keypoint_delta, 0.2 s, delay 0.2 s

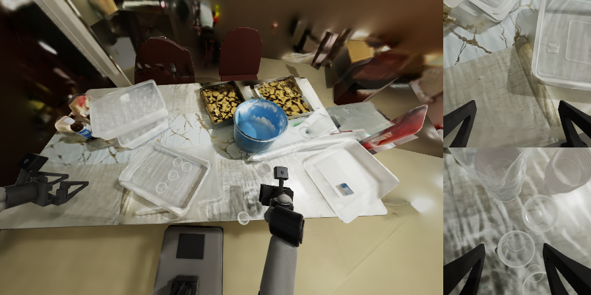R 191 545 79, 5 89 45, 99 1 -13, 61. L -528 434 94, 16 85 51, 96 0 -29, 89. Base. Camera 621, -2 89 45, 100 2 0

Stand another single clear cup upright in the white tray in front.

R501505497495500500504500499 L500500500505500499496501501 B500500500
